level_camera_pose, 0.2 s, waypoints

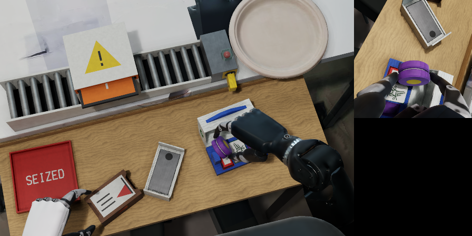R 94 1085 300, -50 86 -7, -60 -29 75, 43, tips -15 79 179, -17 140 189, -23 86 125, -40 84 125, -57 84 117. L -168 1071 170, 74 58 34, -8 -42 90, 62, tips 21 84 170, 21 164 175, 26 105 118, 46 107 114, 62 108 107. Camera 1121, 0 95 32, 100 0 0
R523771325450586493440471575043t500500500i500500500m500500500r500500500l500500500 L458768293574558534492458590062t500500500i500500500m500500500r500500500l500500500

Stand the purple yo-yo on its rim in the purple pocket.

R531774328441580488449474582000 L458768293574558534492458590066
